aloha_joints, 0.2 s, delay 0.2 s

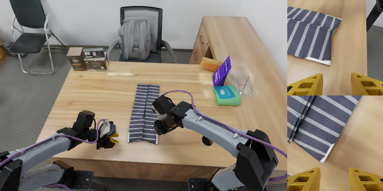R joints 44 91 68 -53 -1 15, 236 -96 113, 17 18 -97, 50 -86 -7, 29. L joints -22 68 22 -8 49 33, 178 125 88, 8 -85 -53, -96 -21 18, 30. Camera -72 -22 818, 58 3 -81, 6 -100 0
[-0.380, 1.180, 0.385, -0.139, 0.861, 0.577, 0.32, 0.774, 1.594, 1.187, -0.918, -0.011, 0.263, 0.32]

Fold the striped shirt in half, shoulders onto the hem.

[-0.391, 1.200, 0.365, -0.029, 0.852, 0.554, 0.32, 0.572, 1.259, 0.667, -0.369, -0.526, -0.238, 0.32]
